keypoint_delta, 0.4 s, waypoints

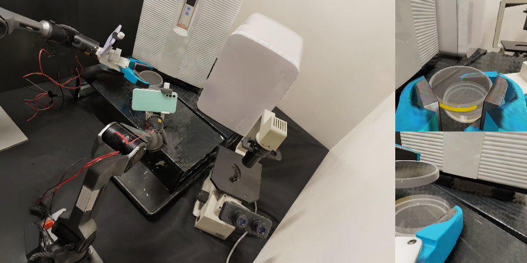R 49 693 868, -11 15 98, 99 1 11, 99. L 15 625 878, 98 19 -3, -3 0 -100, 96. Camera 702, 23 68 70, 94 -33 0

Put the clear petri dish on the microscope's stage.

R530465404593501535578500452 L421501456532456601446516569
